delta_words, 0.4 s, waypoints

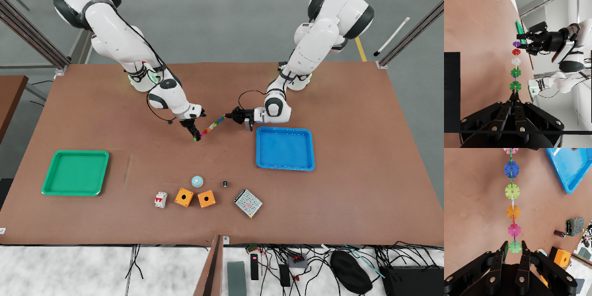R -155 929 399, 24 92 -31, 60 -40 -70, 36. L 20 938 539, -94 30 17, -24 -92 30, 2. Camera 1043, -1 94 34, 100 1 0

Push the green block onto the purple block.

R right 1 down 1 away 1 tipaway 0 open 9 L left 1 up 1 near 2 tipaway 0 close 2
